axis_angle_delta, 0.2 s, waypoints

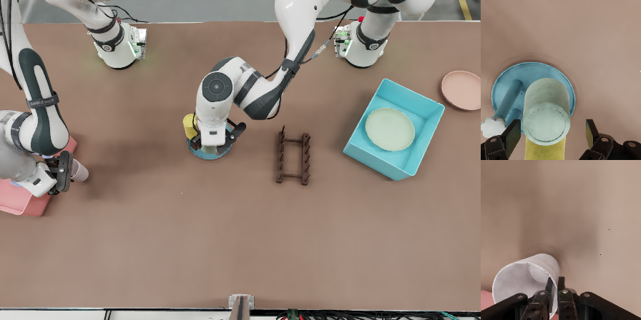R 590 -593 83, -13 -1 -99, 99 1 -13, 6. L 461 -112 144, -8 -20 -98, 78 -63 6, 74. Camera 866 22 1032, -34 -2 -94, -1 100 -2

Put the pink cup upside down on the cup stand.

right position: -0.4 1.5 7.5; rotation: 1.00 0.00 0.04 10.3; gripper: 0.0
left position: 0.6 0.9 5.2; rotation: -0.97 0.00 0.25 9.8; gripper: 8.6
